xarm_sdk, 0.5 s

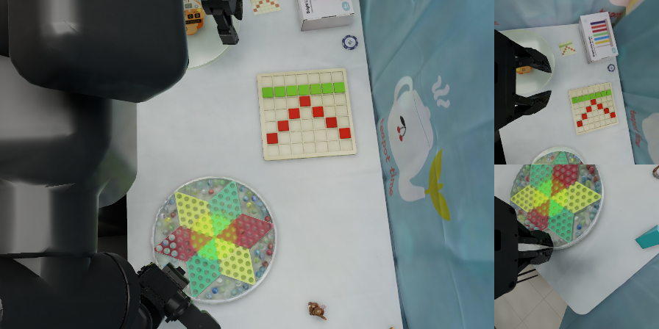R 10 -224 25, -8 4 -100, -73 -68 3, 3. L 190 310 141, 20 -4 -98, -19 -98 0, 49. Camera 178 -210 1092, 1 22 -98, 100 -7 0
right.set_servo_cartesian([9.7, -223.8, 25.0, 178.1, 4.8, -46.9])
right.set_gripper_position(31)
left.set_servo_cartesian([190.1, 310.3, 140.9, -179.8, -11.8, -11.2])
left.set_gripper_position(444)

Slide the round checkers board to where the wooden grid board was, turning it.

right.set_servo_cartesian([-2.7, -227.4, 24.9, 177.6, 4.6, -55.7])
right.set_gripper_position(0)
left.set_servo_cartesian([190.1, 310.2, 140.9, -179.9, -11.7, -11.2])
left.set_gripper_position(447)
